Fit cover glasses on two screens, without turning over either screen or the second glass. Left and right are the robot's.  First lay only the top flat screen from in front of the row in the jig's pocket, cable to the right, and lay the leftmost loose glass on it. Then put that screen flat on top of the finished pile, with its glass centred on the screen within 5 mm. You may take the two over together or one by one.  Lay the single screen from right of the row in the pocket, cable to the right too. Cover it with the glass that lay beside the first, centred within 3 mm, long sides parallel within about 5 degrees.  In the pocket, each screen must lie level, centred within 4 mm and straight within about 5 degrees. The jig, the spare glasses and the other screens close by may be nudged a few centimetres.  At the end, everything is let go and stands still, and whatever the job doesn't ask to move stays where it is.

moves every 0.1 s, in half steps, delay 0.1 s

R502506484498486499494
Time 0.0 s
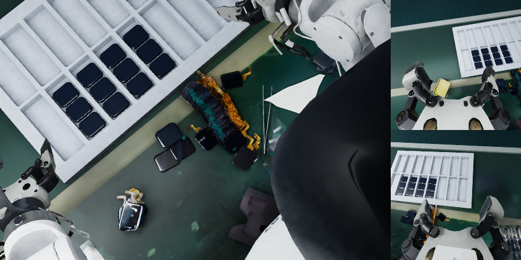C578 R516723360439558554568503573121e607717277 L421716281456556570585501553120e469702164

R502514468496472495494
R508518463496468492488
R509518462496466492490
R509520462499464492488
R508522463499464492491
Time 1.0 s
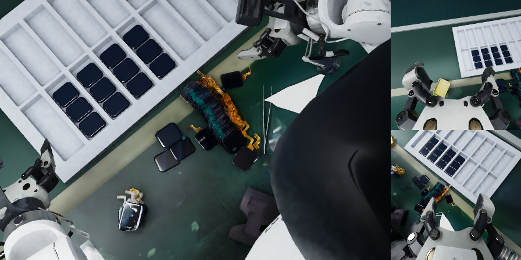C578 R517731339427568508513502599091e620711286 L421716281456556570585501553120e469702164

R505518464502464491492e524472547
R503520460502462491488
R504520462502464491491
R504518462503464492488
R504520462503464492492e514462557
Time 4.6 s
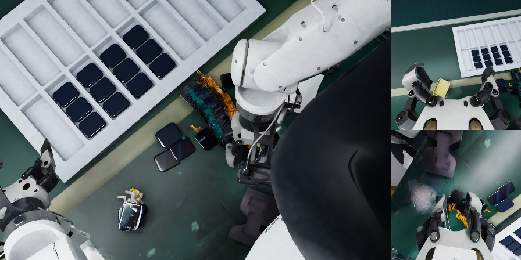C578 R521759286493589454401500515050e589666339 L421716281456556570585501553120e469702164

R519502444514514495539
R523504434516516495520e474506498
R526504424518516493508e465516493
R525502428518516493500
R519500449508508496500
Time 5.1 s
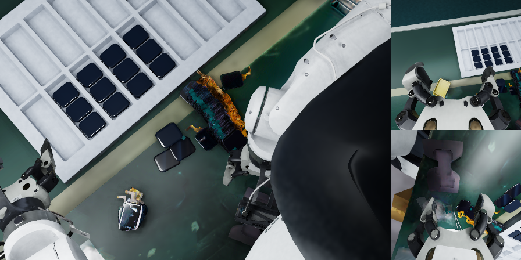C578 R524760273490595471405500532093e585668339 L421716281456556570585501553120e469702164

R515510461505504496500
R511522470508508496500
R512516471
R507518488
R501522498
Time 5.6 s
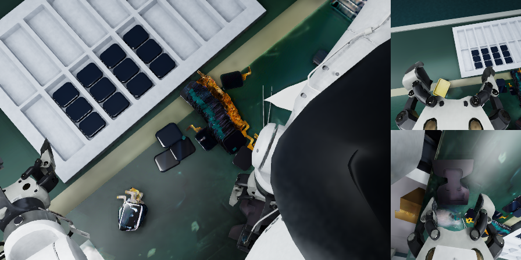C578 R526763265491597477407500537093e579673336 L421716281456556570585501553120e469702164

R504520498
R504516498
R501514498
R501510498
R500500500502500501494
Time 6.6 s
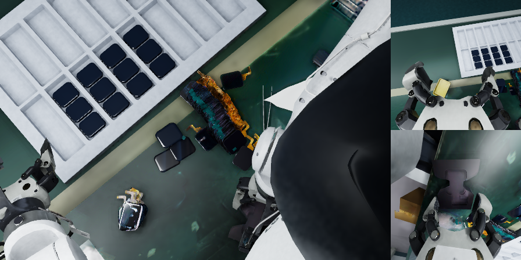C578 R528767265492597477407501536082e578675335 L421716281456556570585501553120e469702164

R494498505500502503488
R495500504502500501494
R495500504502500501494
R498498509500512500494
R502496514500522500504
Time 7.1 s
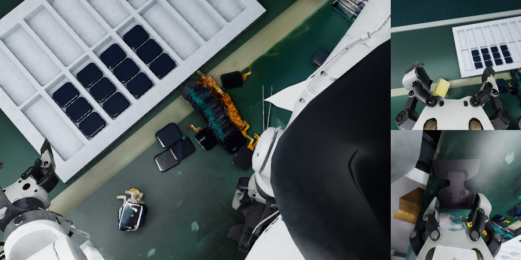C578 R527766265491597477407500538081e579675335 L421716281456556570585501553120e469702164

R508496506498518499500
R511498493498506499500e517512498
R507498491e510510497
R509498489
R507498491
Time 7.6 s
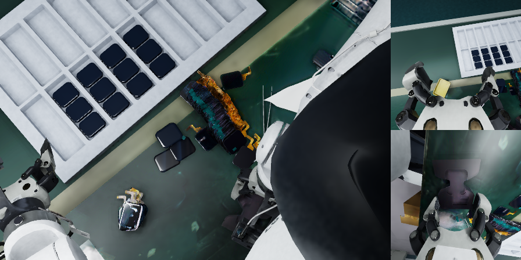C578 R526766268488597480412499547081e582676335 L421716281456556570585501553120e469702164

R506500492
R505500494
R504500495
R502500497
hold
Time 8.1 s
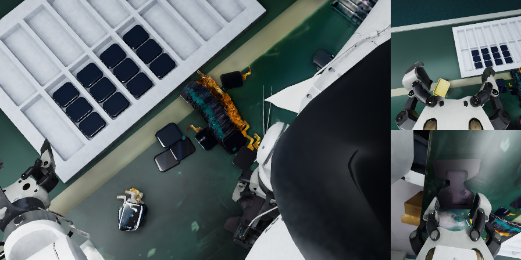C578 R527766267488597479412499547081e583676335 L421716281456556570585501553120e469702164

hold
hold
R501502498498500499514
hold
R499488502
R498472503502502501492
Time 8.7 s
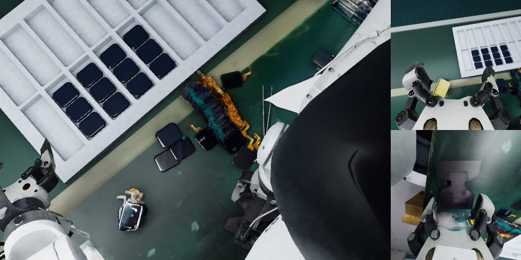C578 R528766266489597478412501547092e583676335 L421716281456556570585501553120e469702164

R488466531502504501488
R482470559504506498488
R483484548506506499488
R483494545506506499488
R485500552504506498488
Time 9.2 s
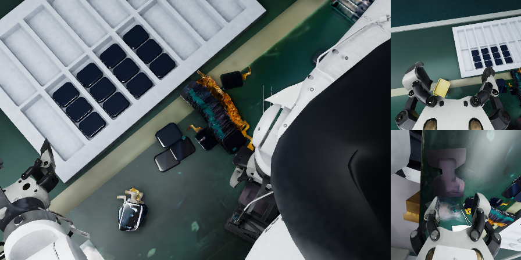C578 R526760274490597480413501549076e585672337 L421716281456556570585501553120e469702164

R480500558506508499488e516492502
R486498545504508498488
R490500533503506500488
R493500522503502500488
R494504521501502498488
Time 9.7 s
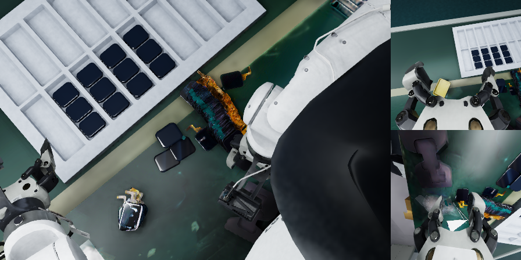C578 R523760284490598484415500553056e587670338 L421716281456556570585501553120e469702164

R494506518501502498488
R494506518502502501492
R493506515
R495508519501502498500
R497508518
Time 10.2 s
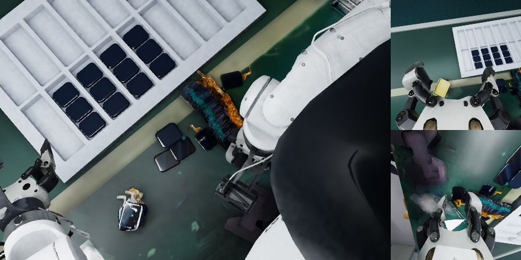C578 R522761287490598484416500554044e587670338 L421716281456556570585501553120e469702164

R495506514503502500500
R497502508
R499500504
hold
hold
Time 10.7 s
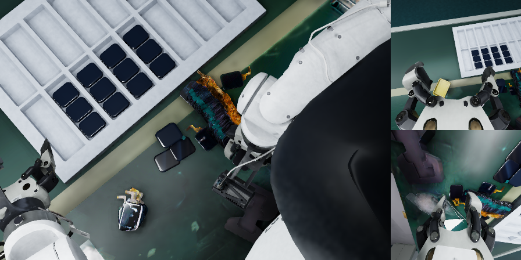C578 R521762289490598485416500555044e587670338 L421716281456556570585501553120e469702164

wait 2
R499510502
R499518502
R501518498
R502516497
R500516497
R500516497
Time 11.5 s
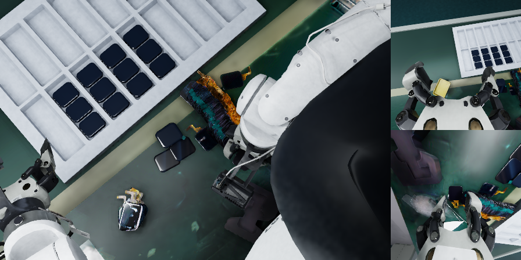C578 R521765289490599486416499555044e587671338 L421716281456556570585501553120e469702164

R501514498
R502510497
R502508497
R500506497
R500506497
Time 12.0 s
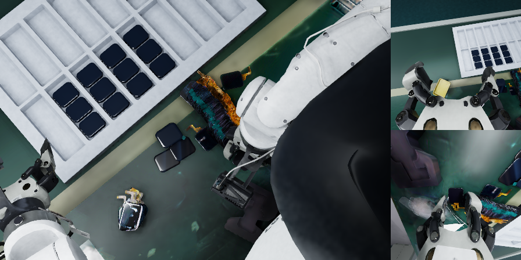C578 R521768289490599486416499555044e586672337 L421716281456556570585501553120e469702164

R500504497
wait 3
R501502498498498499494
R500500500498498499494
R500500500500500500488
R500500500500500500488
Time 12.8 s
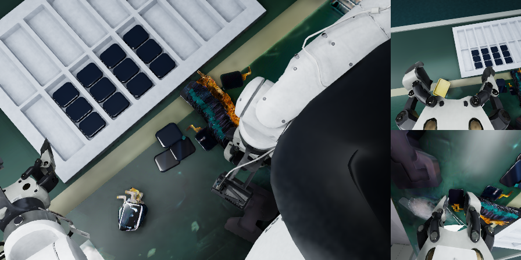C578 R521768289491598485416500555037e586672337 L421716281456556570585501553120e469702164

R500500500500500500488
R500500500500500500488
R500500500500500500494
R500500500500500500494
R500500500500500500494
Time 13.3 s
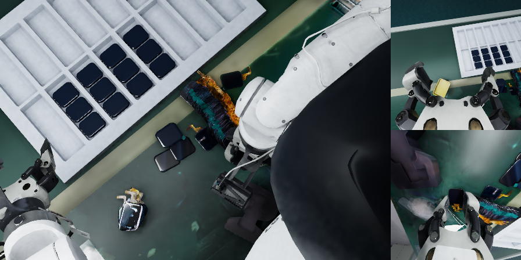C578 R521768289490598485416500555033e586672337 L421716281456556570585501553120e469702164

R500500500500500500504
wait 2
R500498500500500500514
R500498500500500500510
R501498498500498500506
hold
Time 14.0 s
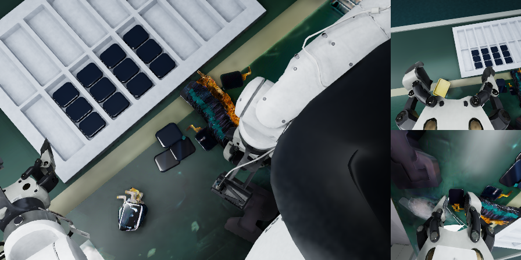C578 R521768289491598485416500554042e586672337 L421716281456556570585501553120e469702164

R500498500500500500494
R499498502500500500494
R499498502500500500488
R499498502500500500488
R500500500500500500488
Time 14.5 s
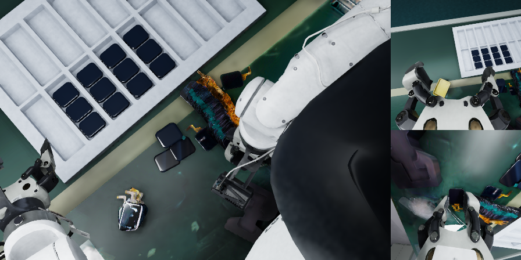C578 R521768289491598485416500554033e586672337 L421716281456556570585501553120e469702164

R500500500500500500488
R500500500500500500494
R500500500500500500494
R500500500500500500494
R500500500500500500504
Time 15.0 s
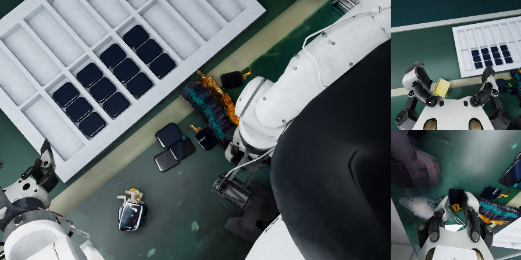C578 R521768289491598485416500554031e586672337 L421716281456556570585501553120e469702164

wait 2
R500484497
R501466496
R498460470499496502500
R499464446499494502500
R501476450
R502488446499494502500
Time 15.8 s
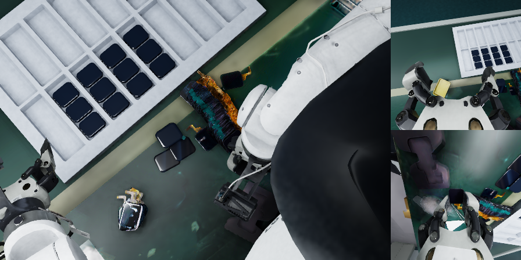C578 R522761283491598485415500552031e584671337 L421716281456556570585501553120e469702164

R503496434500494500500
R506498431498494499500
R506500444500494500500
R505502451
R504502455
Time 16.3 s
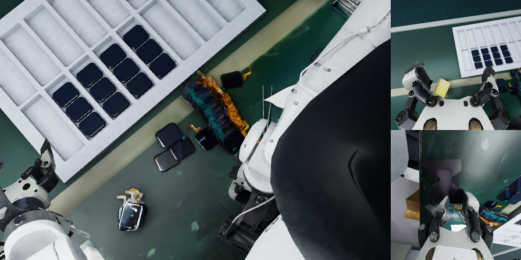C578 R522759269491599485413499549031e577675335 L421716281456556570585501553120e469702164

R505502464498496499500
R505502471
R502502481
R502504484
R502508484
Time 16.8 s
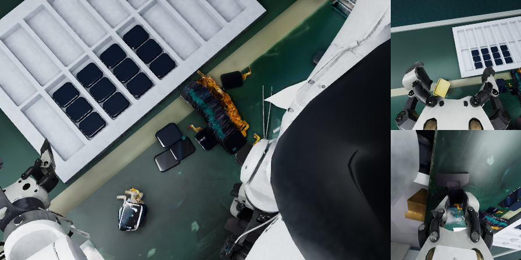C578 R522760262492598485412500547031e572677333 L421716281456556570585501553120e469702164

R502508484
R503508487e482494497
R503508487e480492497
R499506494
R498504499
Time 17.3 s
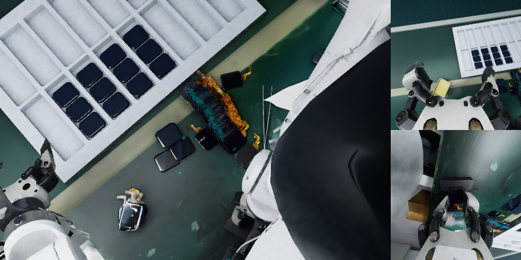C578 R523761259492598484412500547031e569678332 L421716281456556570585501553120e469702164

R498502499
hold
hold
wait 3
R500504500500498500500
R500508500
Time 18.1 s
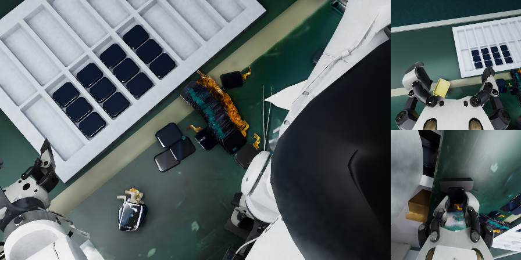C578 R523761259492598484412500547031e569678331 L421716281456556570585501553120e469702164

R500508500
R500508500
R501506498
R501504498
hold
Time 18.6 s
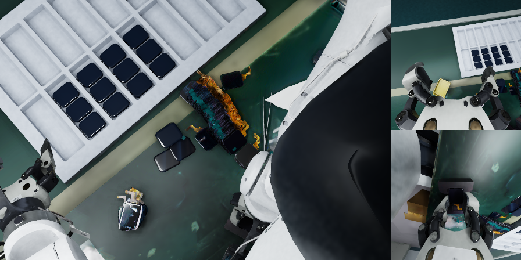C578 R522763259492598485412500547031e568678331 L421716281456556570585501553120e469702164

hold
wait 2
R501500498500500500514
hold
hold
R495500504500500503494
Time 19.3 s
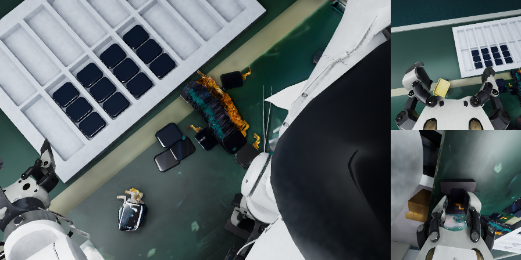C578 R524763258493599484411501546041e569678331 L421716281456556570585501553120e469702164

R495500504500500503493
R495500504499500502495
hold
hold
hold
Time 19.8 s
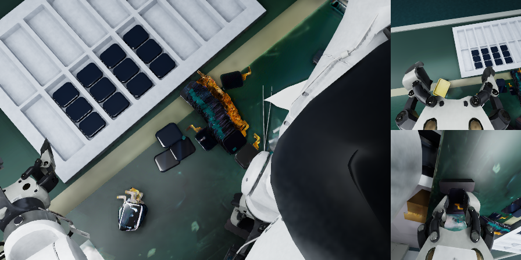C578 R523763259492598484411500546036e569678331 L421716281456556570585501553120e469702164

R499492502
R499484502
R481478511503506500500
R464478523504514498500
R446486534505520496500
R437496542505524496500
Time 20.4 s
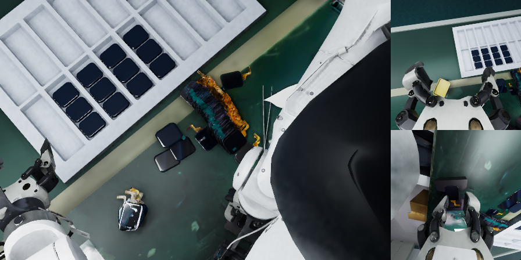C578 R519760261493599486414502551036e567677331 L421716281456556570585501553120e469702164

R438500541507522498500
R439502539507522498504e465484493
R437502539505524496500e462482491
R438502543508524496500
R440502542506524495500
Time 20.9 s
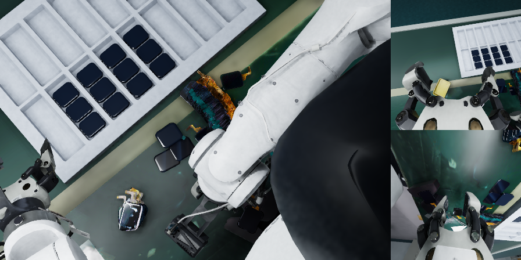C578 R504761271495600492427502568038e560675329 L421716281456556570585501553120e469702164

R437504539505524496500
R439504539505522496500
R447506532504520495500e462486481
R454504530504518495500e463482482
R458502531507516498500
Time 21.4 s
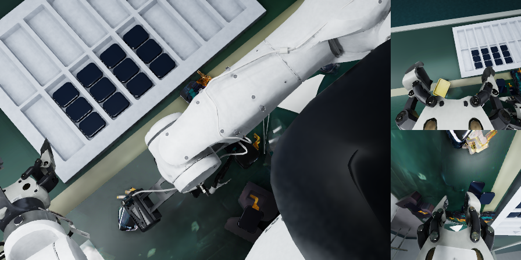C578 R490762279498600496442502581038e552674324 L421716281456556570585501553120e469702164

R469502524504514498500
R475502516501510498500
R485502509
R491502505e484482495
R491504505501502498500e482480494
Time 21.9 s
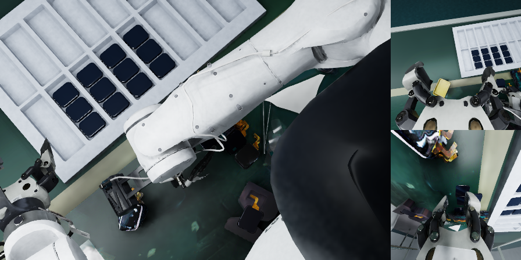C578 R483763284499600498449501586038e547673321 L421716281456556570585501553120e469702164

R486502515
R487504510
R488504509
R489506507500502500500
R492504504
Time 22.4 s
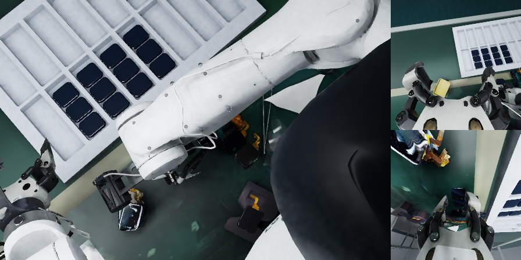C578 R480764286500600500450500587038e544671320 L421716281456556570585501553120e469702164

Re492490497
Re493488499
R499498504
hold
hold
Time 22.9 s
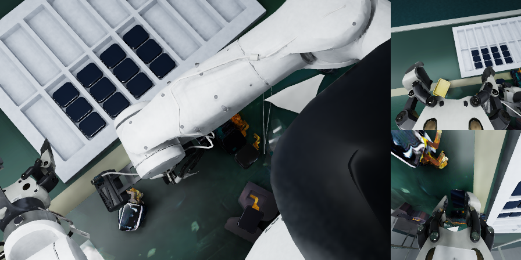C578 R480765286500600500450500587038e543670319 L421716281456556570585501553120e469702164

hold
R502506504500502500500
R505512504
R506516505500504500500
R506512502
R506514502
R504516501
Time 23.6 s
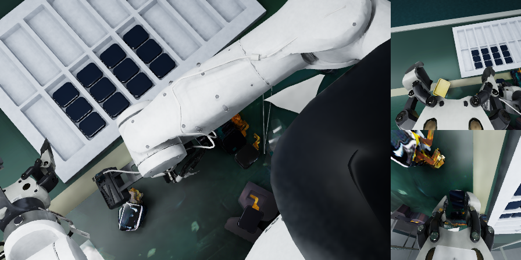C578 R480767287499600500452500588038e544671319 L421716281456556570585501553120e469702164

R504518501
R503512500500502500500
R502506497500502500494
R502504497498500499494
R502504497498498499488
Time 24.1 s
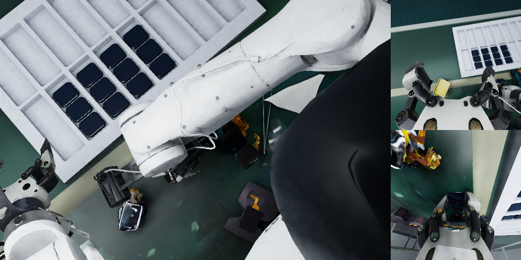C578 R480769288499600500453500588036e544672319 L421716281456556570585501553120e469702164

R502504497501500498488
R502504497501500498488
R502502497498500499494
R502502497498500499494
R502502497498500499494
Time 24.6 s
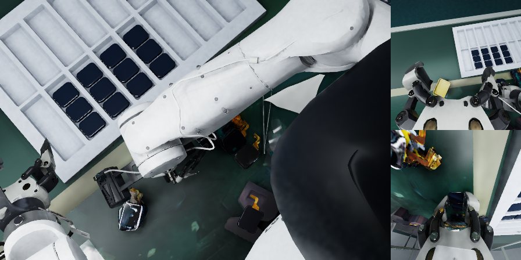C578 R480769288500600500453500588033e544672319 L421716281456556570585501553120e469702164

R502502497500500500504
R502502497
R502502497
R502502497
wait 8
R508498486
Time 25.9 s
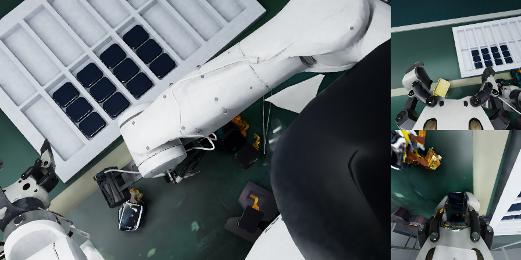C578 R480769288500600500453499588033e544672319 L421716281456556570585501553120e469702164

R515494474
R519486466
R515480474
R513468477499496502500
R511458476
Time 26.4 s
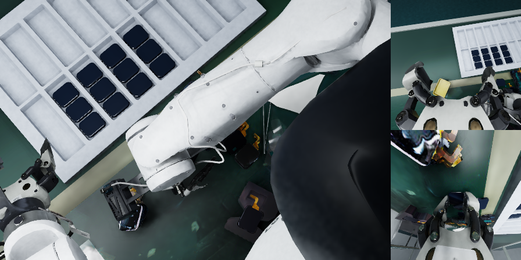C578 R484767281500600500453500588033e544671320 L421716281456556570585501553120e469702164

R525458471498484503500
R541462463496472505500
R538472471496476505500
R544484473496476505500
R554490473498474506500e517480521
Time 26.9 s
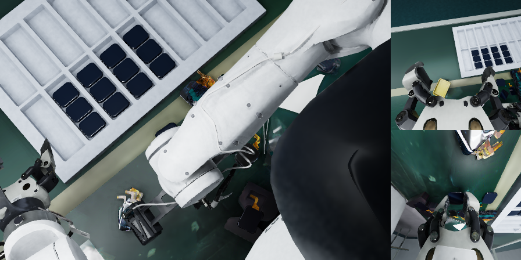C578 R493759273497600496439501579033e548667324 L421716281456556570585501553120e469702164

R551494474498476503500e515482517
R550494475498476503500
R558496471496472505500
R554496473496476505500
R547498478496478505500
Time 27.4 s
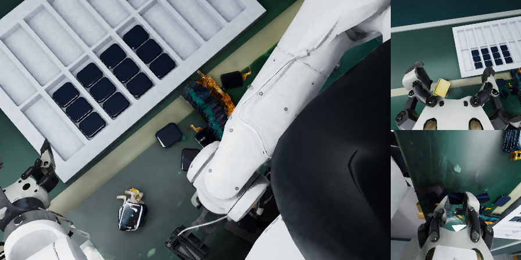C578 R507758265495600492422501563033e552665328 L421716281456556570585501553120e469702164

R543498480496478505500
R540498481498482503500
R531498486499486502500e512508504
R519498492499490502500e510508503
R517502491
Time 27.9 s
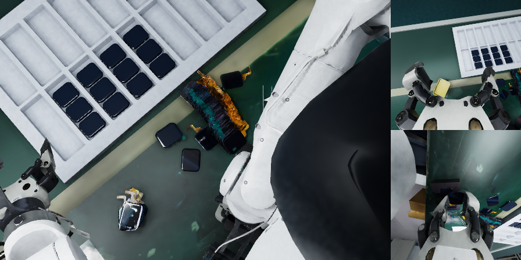C578 R516758260494599488413500550033e555665330 L421716281456556570585501553120e469702164

R515504491500496500500
R515504491
R511502493
R512502494499498502500
R512502494
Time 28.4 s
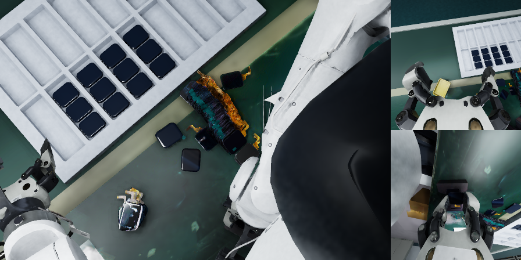C578 R520759258494599487412501548033e556666330 L421716281456556570585501553120e469702164

R511504496500498500500
R505502496
hold
hold
hold
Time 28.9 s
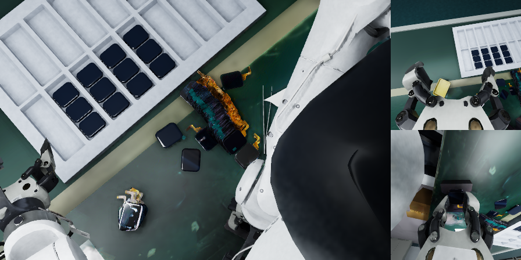C578 R522760257494599487411501547033e556667330 L421716281456556570585501553120e469702164

hold
R499504502
R499510502
R499510502
R499508502
R499508502
R499506502
